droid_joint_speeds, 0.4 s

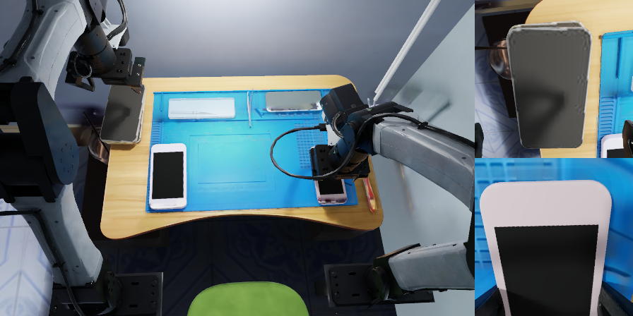R joints 18 88 47 -47 0 17, 233 -197 18, 3 1 -100, 1 -100 -1, 64. L joints -1 120 106 -74 0 3, 412 260 102, 4 0 -100, -9 -100 -1, 98. Camera -10 40 723, 37 -5 -93, -4 -100 3

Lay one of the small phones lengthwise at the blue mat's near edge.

[0.00, 0.00, 0.00, 0.00, 0.00, 0.00, 0.22, 0.01, 0.00, -0.08, 0.08, 0.00, 0.01, 0.00]
